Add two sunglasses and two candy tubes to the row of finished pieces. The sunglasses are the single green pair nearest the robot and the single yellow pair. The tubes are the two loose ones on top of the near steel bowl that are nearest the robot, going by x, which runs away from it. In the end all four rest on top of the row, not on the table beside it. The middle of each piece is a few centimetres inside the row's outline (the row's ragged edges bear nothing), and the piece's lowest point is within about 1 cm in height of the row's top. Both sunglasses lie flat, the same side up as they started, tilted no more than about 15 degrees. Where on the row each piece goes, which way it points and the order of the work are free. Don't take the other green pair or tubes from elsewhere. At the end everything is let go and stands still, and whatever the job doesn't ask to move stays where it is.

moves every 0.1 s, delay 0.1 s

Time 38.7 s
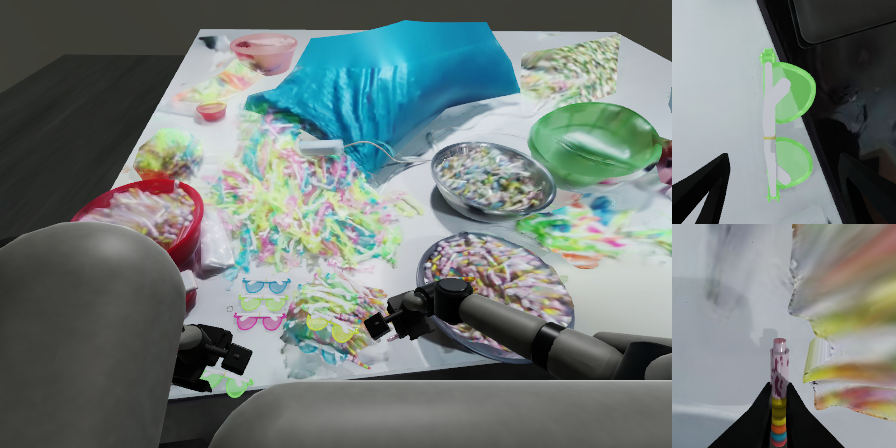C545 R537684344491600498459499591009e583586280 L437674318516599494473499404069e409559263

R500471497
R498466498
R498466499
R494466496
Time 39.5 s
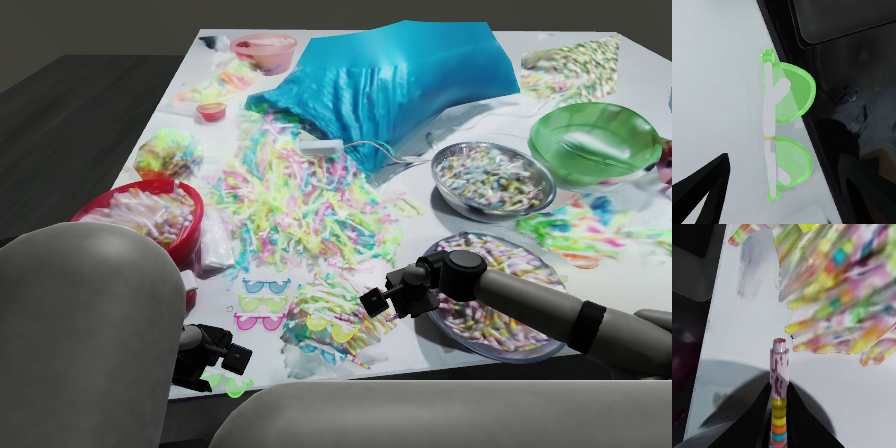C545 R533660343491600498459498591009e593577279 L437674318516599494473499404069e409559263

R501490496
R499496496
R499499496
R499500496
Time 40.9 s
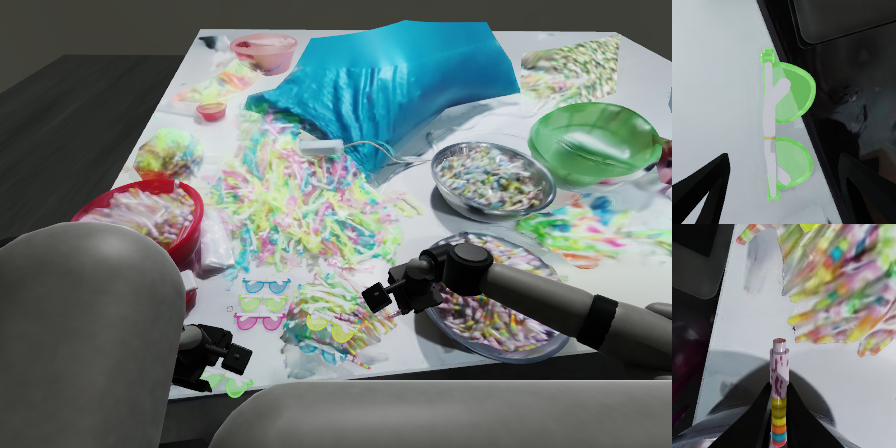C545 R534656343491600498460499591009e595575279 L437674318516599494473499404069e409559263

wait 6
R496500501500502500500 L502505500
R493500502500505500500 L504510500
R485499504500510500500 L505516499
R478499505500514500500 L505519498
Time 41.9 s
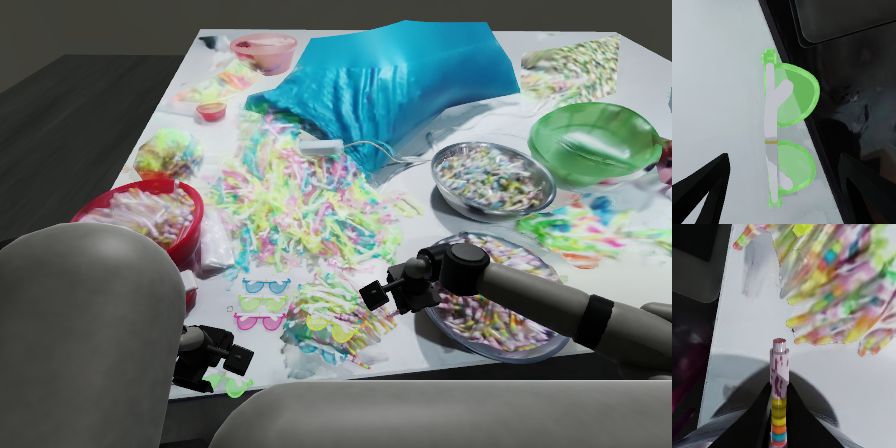C545 R532656343491600497465499594009e593577280 L437677318515599495473499404069e410561263

R472499506500517500500 L504519499
R471500506500519500500 L503517500
R471501507500519500500 L503512501
R471500508501519500500 L502509501
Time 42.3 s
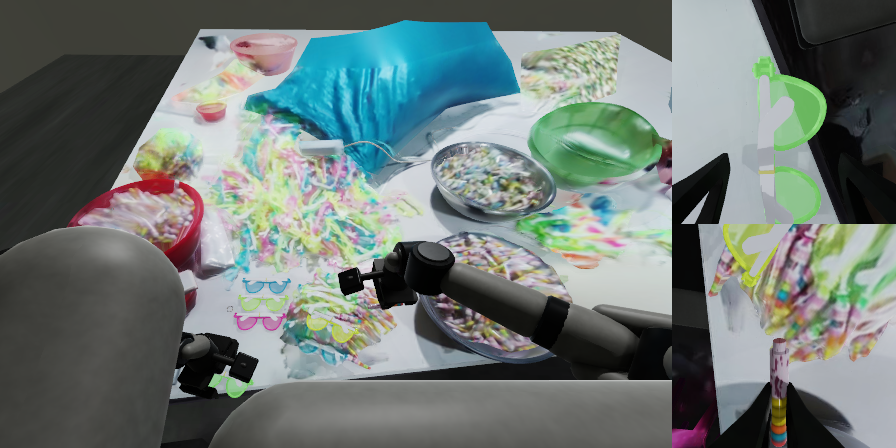C545 R523655345490600499490500599009e584582283 L438684318515599494473498404069e413567264

R476502506501517500500 L502504501
R479504505500515500500
R486507504500512499500 L500500500500499500495
R489508504501509500500 L500500500500499500495
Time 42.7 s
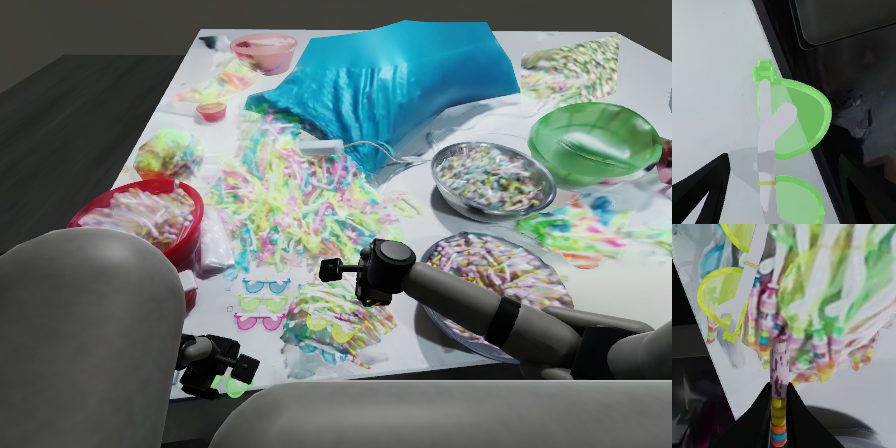C545 R514656347490600500513501599009e573587285 L438685318515599494473499404069e414569264

R491514505502505500500 L500500500500499500490
R493522503 L501500500500499500490
R498525504 L501500500500500500490
R500524503 L500500500500500500490
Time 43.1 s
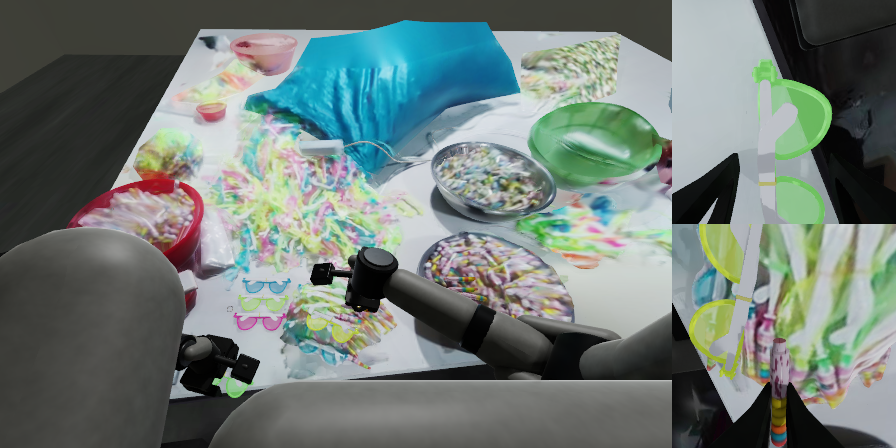C545 R510662347490599501519501598009e567590284 L438685318516599494473499404055e414569264

R502518503 L500500500500500500490
R502512502 L500500500500500500490
R501505504 L500493500500500500490
R502502504 L500487500500499500490
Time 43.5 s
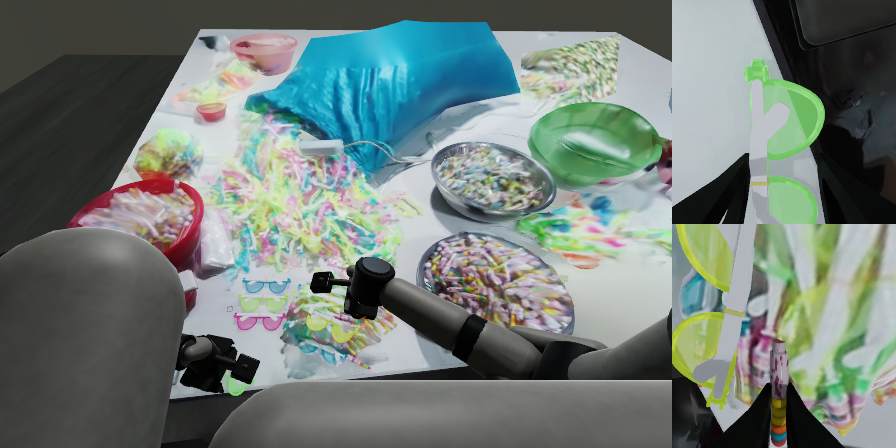C545 R509668347490599501519501598009e564592283 L438685318516599494473499404041e414568264

R503501504 L500474500500500500490
R503501504 L496466499500500501495
R503501504 L494469501500500502495
R503501504501500499514 L493469501500500502495
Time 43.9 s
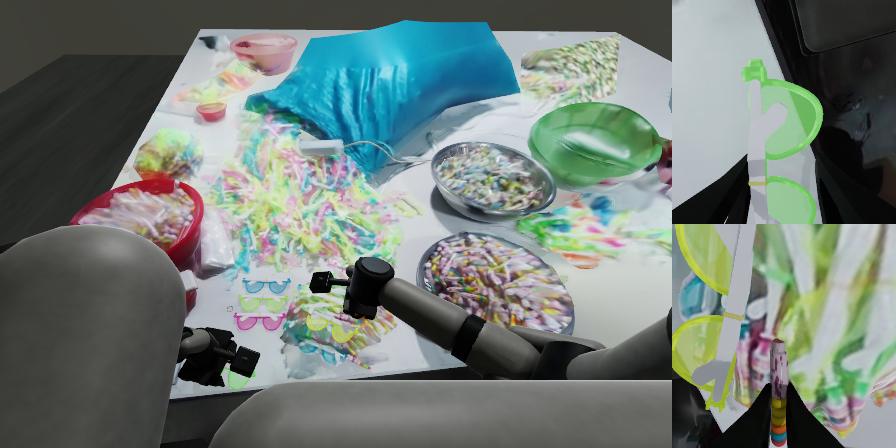C545 R509668347490599501519501598009e564592283 L440676318517598496473500404039e410561263

R503501504501500499512 L496466497499500501505
R503501504501501499508 L497475497
R503501504 L494479499
R503500504 L495480497
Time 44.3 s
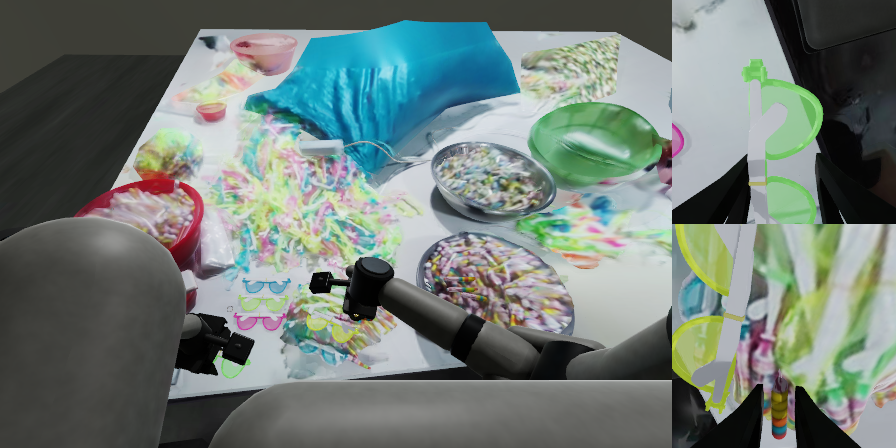C545 R509668347490599500519501598019e564592283 L439665319517598497473501404039e407551263

R504494504 L498482496
R504487503 L495487500
R503474504 L497494497
R503465504 L499497496
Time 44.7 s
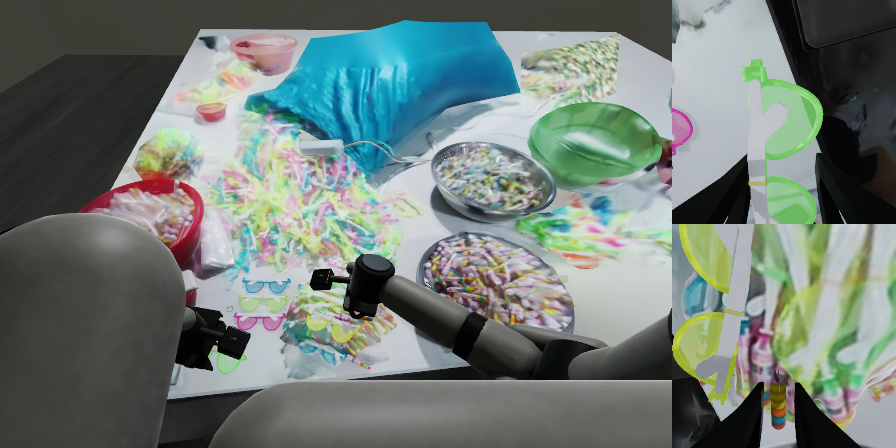C545 R509665347489599500520502598019e565591284 L439659319517599497473501404039e406547262

R504470505 L499499496
R513474507502500498514 L499499497
R522475504501500498514e523483508 L499499497
R532483504501501498509 L499499497
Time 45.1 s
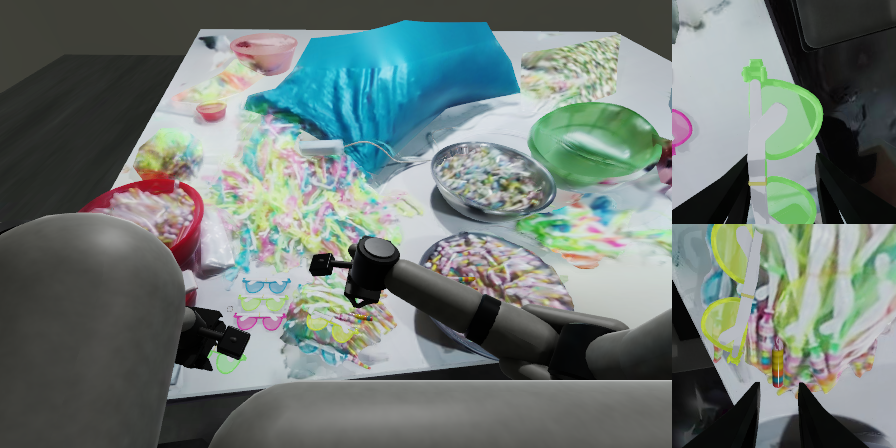C545 R511653348490599501520501598028e570587286 L439659319517599496473501404039e406546262

R539492506 L499499498
R540501503
R541503502500502499500
R539502502
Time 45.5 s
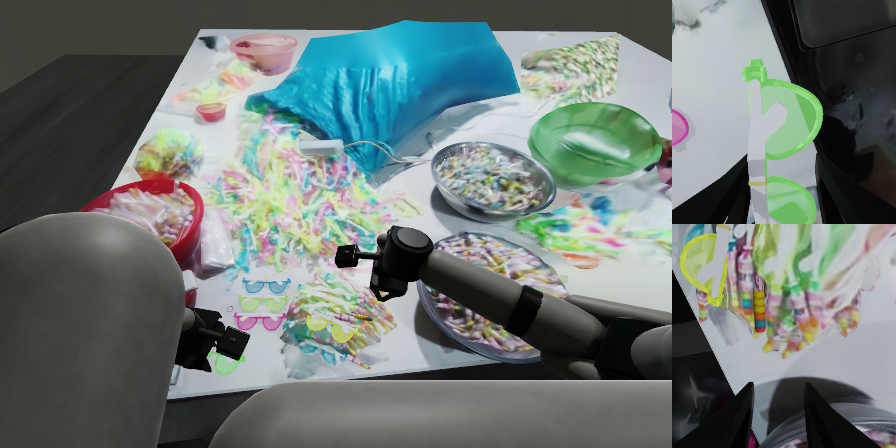C545 R524649350491600502520499598032e580583285 L438659318516599495473500404039e406546262

R540503502
R529503502500501500500
R529502502500502500500
R531501502
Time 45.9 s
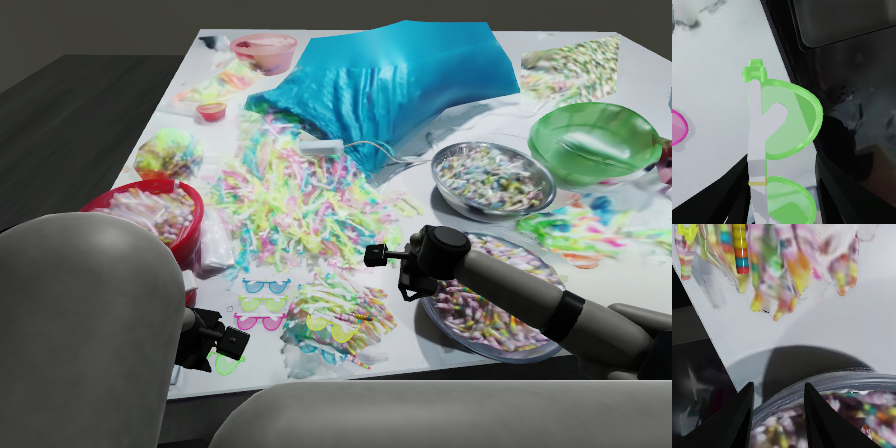C545 R537650350491600501522501598032e588581280 L438659318516599495473500404039e406546262

R541501504
R531503502e515491494
R528503501500502499500e514491494
R532501502
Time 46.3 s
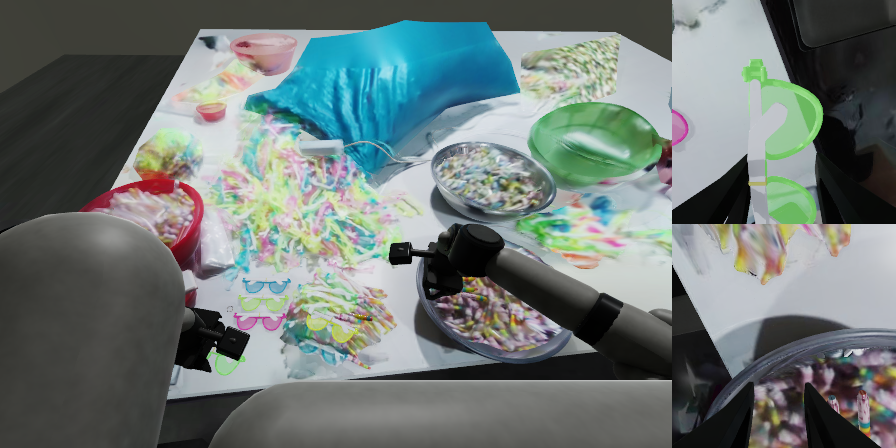C545 R549650350490600501523501597032e595579277 L438659318516599495473500404039e406546262

R542500505
R532500505
R527502501501501499500
R530502501
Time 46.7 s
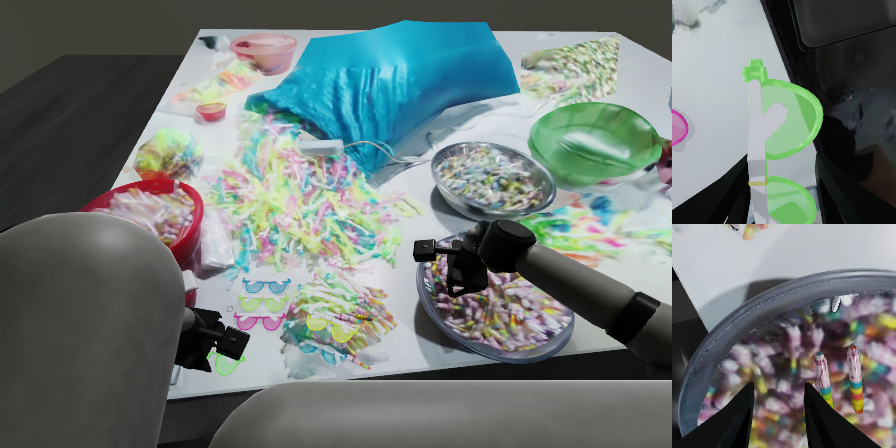C545 R561649352491600502525500597032e600576274 L438659318516599495473500404039e406546262

R542502502500502499500
R530501503
R525502502
R524503501500501500500
